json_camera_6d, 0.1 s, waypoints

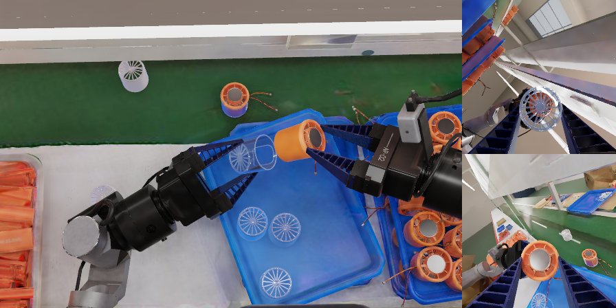R 129 -21 834, -89 -35 28, 45 -62 64, 54. L 24 4 915, 84 -54 -3, -50 -76 -41, 54. Camera 1126, 0 -28 -96
{"right": {"position": [0.129, -0.021, 0.834], "rotation": [0.052, -0.702, -0.711, 0.447, -0.620, 0.645], "gripper": 0.054}, "left": {"position": [0.024, 0.004, 0.915], "rotation": [-0.202, -0.363, 0.910, -0.500, -0.760, -0.415], "gripper": 0.054}}

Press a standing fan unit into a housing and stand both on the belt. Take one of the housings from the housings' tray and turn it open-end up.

{"right": {"position": [0.114, -0.018, 0.840], "rotation": [0.066, -0.704, -0.707, 0.441, -0.615, 0.654], "gripper": 0.038}, "left": {"position": [0.024, 0.005, 0.916], "rotation": [-0.156, -0.324, 0.933, -0.549, -0.757, -0.355], "gripper": 0.038}}
